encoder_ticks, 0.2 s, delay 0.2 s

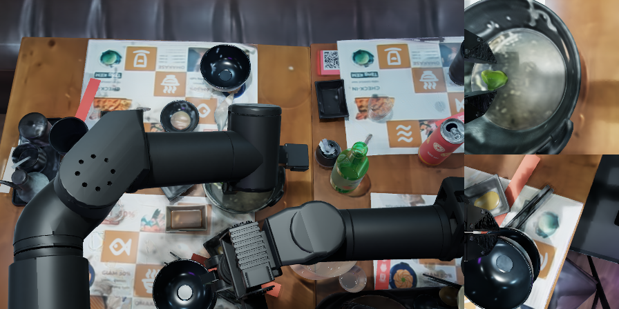R joints -66 -26 90 -118 30 -14 77, 235 88 99, -3 22 -97, -29 93 22, 4. L joints 87 172 64 -85 57 70 -25, 458 66 34, 8 14 -99, -100 -4 -8, 38. Camera 144 51 1057, 34 1 -94, 2 -100 0
1292,1754,3076,707,2391,1886,2921,4,3038,4000,2781,1078,2698,2849,1768,38

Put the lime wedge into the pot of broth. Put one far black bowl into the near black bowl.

1310,1752,3090,725,2412,1877,2903,17,3038,4000,2781,1078,2698,2849,1768,38
